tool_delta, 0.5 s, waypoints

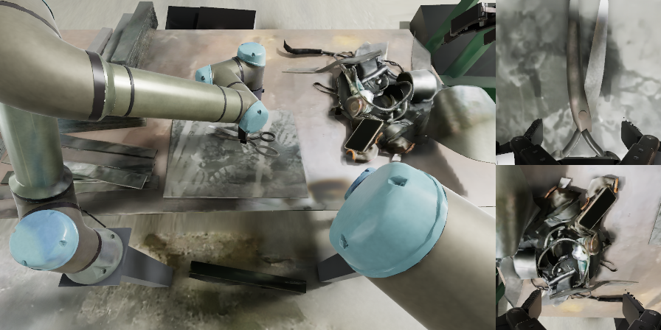R 497 315 518, 0 87 50, -100 1 -1, 88. L 5 698 541, -3 100 -9, 25 9 96, 87. Camera 743, 1 86 50, 100 -1 0

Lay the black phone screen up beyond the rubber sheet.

L490505488499498497501
